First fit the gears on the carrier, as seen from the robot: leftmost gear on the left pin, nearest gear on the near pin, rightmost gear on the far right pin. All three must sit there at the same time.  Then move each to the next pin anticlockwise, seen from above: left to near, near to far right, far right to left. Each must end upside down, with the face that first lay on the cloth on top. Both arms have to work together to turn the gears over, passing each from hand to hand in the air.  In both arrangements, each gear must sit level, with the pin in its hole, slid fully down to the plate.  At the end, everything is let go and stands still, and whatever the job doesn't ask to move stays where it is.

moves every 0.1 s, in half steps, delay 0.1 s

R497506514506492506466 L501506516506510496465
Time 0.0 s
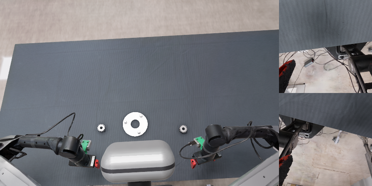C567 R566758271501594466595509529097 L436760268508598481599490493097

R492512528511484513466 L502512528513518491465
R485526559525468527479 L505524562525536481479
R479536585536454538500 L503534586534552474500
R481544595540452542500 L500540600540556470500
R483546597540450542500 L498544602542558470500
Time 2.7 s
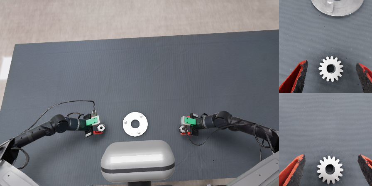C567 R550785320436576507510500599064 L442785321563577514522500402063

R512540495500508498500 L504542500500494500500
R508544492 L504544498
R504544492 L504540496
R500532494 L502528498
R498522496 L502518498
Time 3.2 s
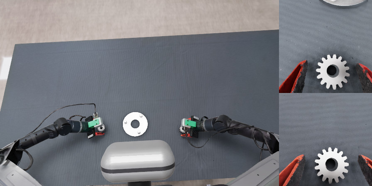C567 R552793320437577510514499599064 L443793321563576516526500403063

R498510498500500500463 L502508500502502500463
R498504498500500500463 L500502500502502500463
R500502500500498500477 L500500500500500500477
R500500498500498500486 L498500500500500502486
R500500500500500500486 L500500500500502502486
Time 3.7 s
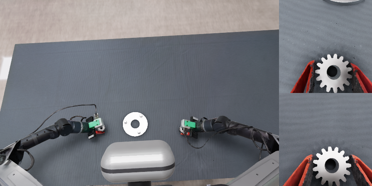C567 R552795320436577510514499599042 L443795321563576516525500403042

R500500500500500500486 L500500500502502500486
hold
hold
R500488500 L500488500
R500476500 L498476500
R500448500 L498450500
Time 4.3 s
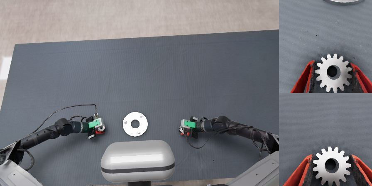C567 R552795320436577510514499599042 L443795321563576516525500403042

R502422506 L502420506
R483418519 L525414517504504498490
R466426530504498500490 L547426521504508498490
R422448542506490502490 L593448529502518498490
R379462549506486504490 L632462535504526496490
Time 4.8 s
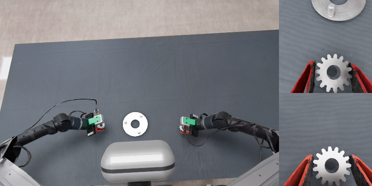C567 R548783320438578507513502599042 L447782322561578513522500402042

R349474552506482504490 L642478536502524494490
R341478551504480504490 L628488531502522496490
R337480551504480504490 L587506521502514498490
R335480549504480504490 L557516513502506496490
R350484540504482504490 L530518506
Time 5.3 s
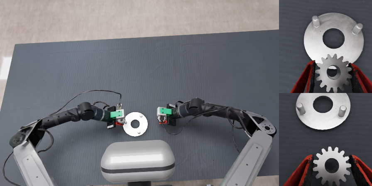C567 R519780332438578501503501600042 L473781329563577504506500400042

R366490531502484504490 L514516503
R407504517502488504490 L508504502
R438516507502494504490 L508494504
R464518500 L506492504
R482516499 L506494504
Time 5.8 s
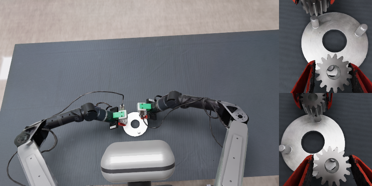C567 R497782337437577497494500600042 L474785329563577504506500400042

R490504499 L506492504
R494498502 L504494502
R496494504 L502496502
R496494504 L502496502
R496494504 L502496502
R496494504
R498494504
